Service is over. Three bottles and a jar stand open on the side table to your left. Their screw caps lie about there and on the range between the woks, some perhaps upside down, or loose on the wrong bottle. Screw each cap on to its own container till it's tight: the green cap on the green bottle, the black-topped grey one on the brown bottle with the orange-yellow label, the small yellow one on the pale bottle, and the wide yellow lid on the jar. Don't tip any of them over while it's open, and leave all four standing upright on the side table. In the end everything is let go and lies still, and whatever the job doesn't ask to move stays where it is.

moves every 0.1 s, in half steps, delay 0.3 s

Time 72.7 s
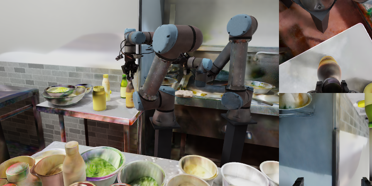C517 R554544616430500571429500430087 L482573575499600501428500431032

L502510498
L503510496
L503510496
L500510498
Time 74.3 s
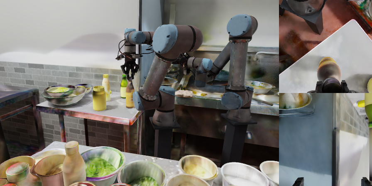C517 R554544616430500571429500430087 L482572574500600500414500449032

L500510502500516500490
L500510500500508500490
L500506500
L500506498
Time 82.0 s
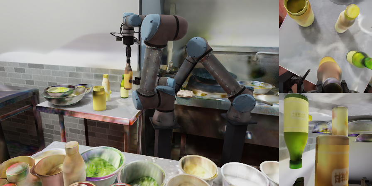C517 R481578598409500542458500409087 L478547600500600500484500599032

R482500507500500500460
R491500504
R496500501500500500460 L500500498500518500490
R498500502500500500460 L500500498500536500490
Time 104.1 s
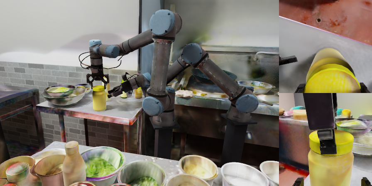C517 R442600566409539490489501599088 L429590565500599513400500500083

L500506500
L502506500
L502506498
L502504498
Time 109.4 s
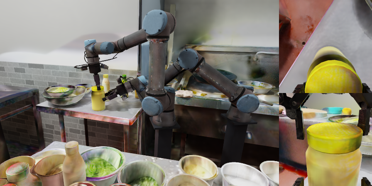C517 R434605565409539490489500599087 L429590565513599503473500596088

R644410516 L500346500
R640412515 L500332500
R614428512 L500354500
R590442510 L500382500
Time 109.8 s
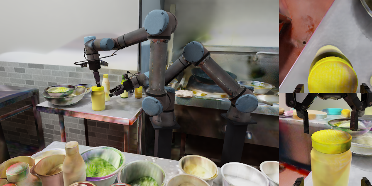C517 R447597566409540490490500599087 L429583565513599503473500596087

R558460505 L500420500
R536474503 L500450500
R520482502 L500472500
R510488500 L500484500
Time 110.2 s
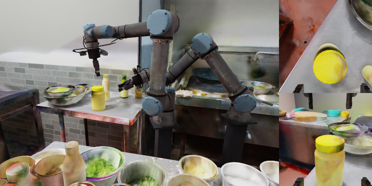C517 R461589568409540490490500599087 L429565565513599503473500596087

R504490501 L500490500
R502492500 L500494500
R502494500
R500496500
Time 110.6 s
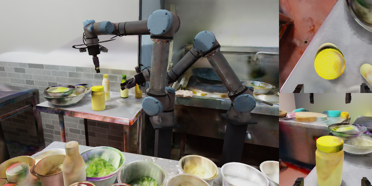C517 R464587568409540490490500599087 L430561565513599503473500596087

hold
hold
hold
hold
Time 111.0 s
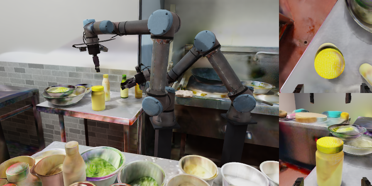C517 R465586568409539490489500599087 L430560565512599504473500596087

hold
hold
hold
hold
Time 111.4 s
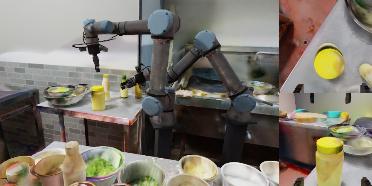C517 R465586568409539490489500599087 L429560565512599504473500596087

hold
hold
hold
hold
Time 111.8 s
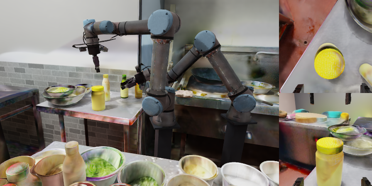C517 R465586568409539490489500599087 L430560565512599504473500596087

hold
hold
hold
hold
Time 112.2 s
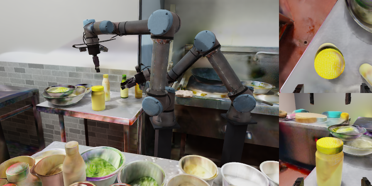C517 R465586568409539490489500599087 L430560565512599504473500596087

done
